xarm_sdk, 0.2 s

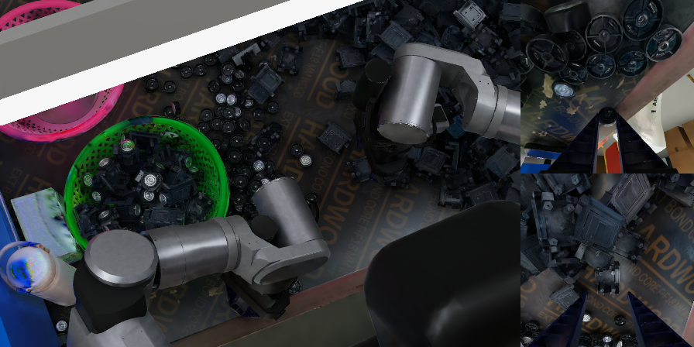R 351 -166 58, 1 0 -100, -99 10 -1, 54. L 218 127 19, -13 32 -94, -92 -39 0, 23. Camera 100 142 1211, 25 -11 -96, -41 -91 0
right.set_servo_cartesian([350.7, -166.2, 57.7, -179.6, -0.2, -96.0])
right.set_gripper_position(442)
left.set_servo_cartesian([217.8, 127.2, 19.1, -179.9, 20.4, -66.9])
left.set_gripper_position(191)

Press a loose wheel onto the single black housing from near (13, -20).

right.set_gripper_position(447)
left.set_servo_cartesian([217.8, 127.2, 19.1, -179.9, 20.3, -66.9])
left.set_gripper_position(61)
